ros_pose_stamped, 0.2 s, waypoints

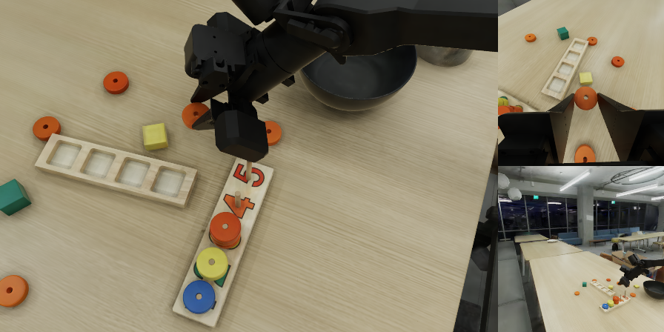R 549 -179 74, 68 12 -72, 18 -98 0, 32. Camera 456 129 549, 4 -44 -89, -100 -9 -1
pose: {position: {x: 0.5489, y: -0.1788, z: 0.0735}, orientation: {x: -0.925, y: -0.085, z: -0.370, w: 0.033}}
gripper: {position: 0.0325}

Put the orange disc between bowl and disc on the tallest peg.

pose: {position: {x: 0.5380, y: -0.1697, z: 0.0735}, orientation: {x: -0.925, y: -0.071, z: -0.372, w: 0.025}}
gripper: {position: 0.0267}
